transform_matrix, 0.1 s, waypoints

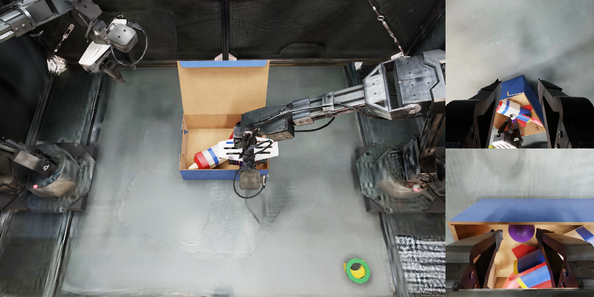R 45 -63 37, 2 -3 -100, 0 100 -3, 43. L 226 255 202, -14 -31 -94, 90 -43 0, 42. Camera -295 -15 828, 43 2 -90, 1 -100 -2
right matrix: -1.000 0.001 0.016 0.045 0.001 1.000 -0.026 -0.063 -0.016 -0.026 -1.000 0.037; gripper: 0.043
left matrix: 0.404 0.904 -0.141 0.226 0.850 -0.428 -0.307 0.255 -0.337 0.004 -0.941 0.202; gripper: 0.042

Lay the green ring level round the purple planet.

right matrix: -1.000 0.005 0.006 0.046 0.005 1.000 0.001 -0.056 -0.006 0.001 -1.000 0.092
left matrix: 0.415 0.898 -0.143 0.226 0.843 -0.439 -0.311 0.254 -0.342 0.008 -0.940 0.202; gripper: 0.041
